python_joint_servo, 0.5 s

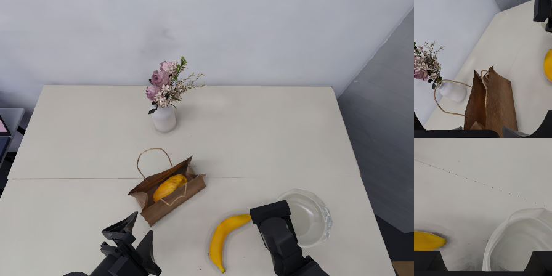R joints 27 60 22 -12 24 1, 236 -205 26, 70 -10 -71, 18 -94 30, 36. L joints -32 29 36 -28 1 43, 219 147 203, 78 -50 -37, -61 -49 -62, 56. Camera 150 -1 751, 47 0 -88, -1 -100 0
right.servo_j([0.474, 1.056, 0.385, -0.215, 0.415, 0.015])
right.gripper.move(0.036)
left.servo_j([-0.550, 0.510, 0.623, -0.496, 0.010, 0.744])
left.gripper.move(0.056)

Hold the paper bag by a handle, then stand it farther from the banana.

right.servo_j([0.574, 0.975, 0.720, -0.638, 0.477, 0.130])
right.gripper.move(0.035)
left.servo_j([-0.514, 0.763, 0.438, 0.021, 0.072, 0.721])
